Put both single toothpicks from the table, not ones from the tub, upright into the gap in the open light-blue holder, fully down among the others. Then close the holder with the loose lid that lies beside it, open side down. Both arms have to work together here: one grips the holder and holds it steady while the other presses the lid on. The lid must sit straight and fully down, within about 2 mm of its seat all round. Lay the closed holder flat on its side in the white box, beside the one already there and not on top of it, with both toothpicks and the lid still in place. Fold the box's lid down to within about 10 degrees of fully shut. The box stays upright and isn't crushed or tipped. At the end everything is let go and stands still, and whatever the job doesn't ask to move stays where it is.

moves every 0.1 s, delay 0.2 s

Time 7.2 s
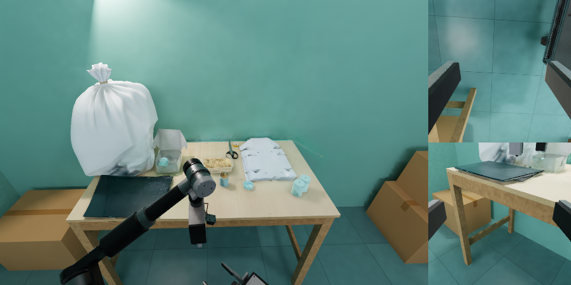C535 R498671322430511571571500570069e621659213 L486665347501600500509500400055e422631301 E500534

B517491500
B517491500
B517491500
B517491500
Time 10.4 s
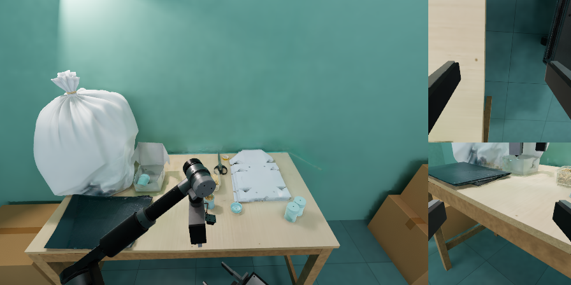C534 R500667324430511571571500570069e624655215 L489661349501600500509500400055e425627303 E500534

B517490500
B517490500
B517490500
B517491500
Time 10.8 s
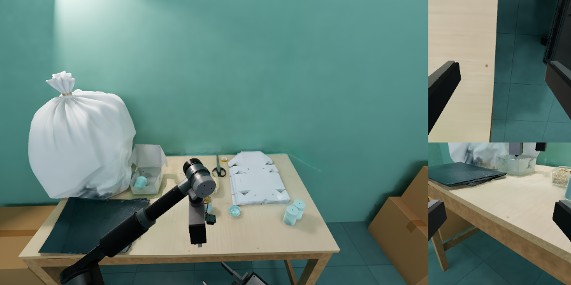C534 R499670328431511571572500570069e622658219 L487664353501600500509500400055e423630307 E500534

B517491500
B517491500
B517491500
B517491500
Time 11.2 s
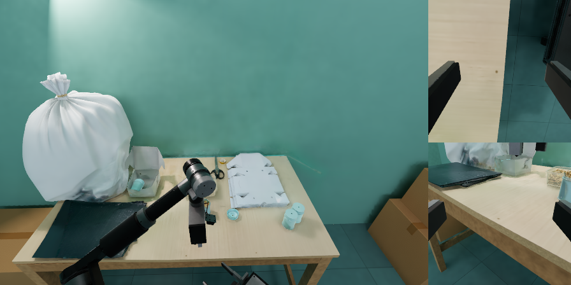C534 R496673325431511571572500570069e618661215 L484667350501600500509500400055e420633304 E500534

B517491500
B517491500
B517491500
B517491500
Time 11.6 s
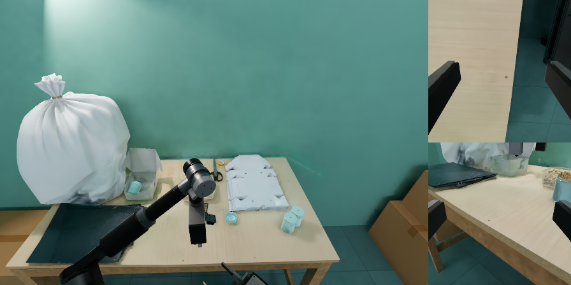C534 R499667325431511571572500570069e622655216 L488661350501600500509500400055e423627305 E500534

B517490500
B516490500
B516490500
B517491500
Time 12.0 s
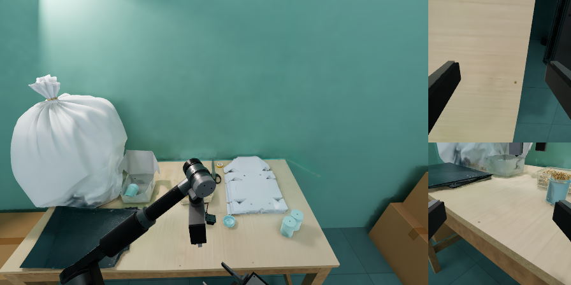C534 R502669326430511570571500571069e626657218 L491663351501600500510500400055e427629305 E500534

B517491500
B517491500
B517491500
B517491500
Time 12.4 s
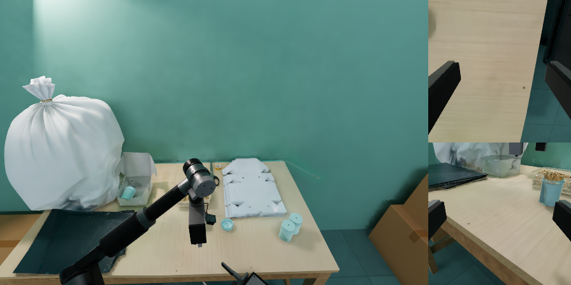C534 R498668323431511572572500569069e620656214 L486662349501600500508500400055e421628303 E500534

B517491500
B517491500
B517491500
B517490500
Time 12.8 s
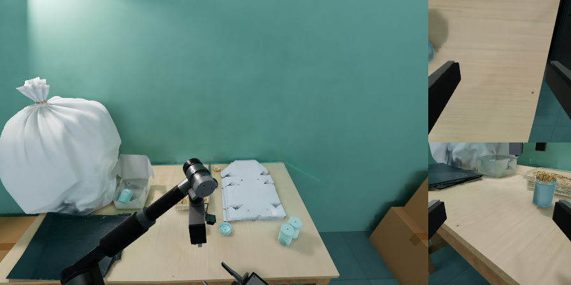C534 R498668324430511571571500570069e622656215 L487662349501600500509500400055e423628303 E500534

B517490500
B517490500
B517491500
B517491500
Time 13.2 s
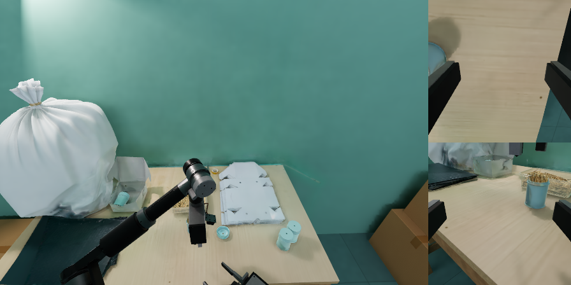C534 R496669324431511571572500570069e618657214 L484663349501600500508500400055e419629304 E500534

B516491500
B516491500
B516491500
B517491500
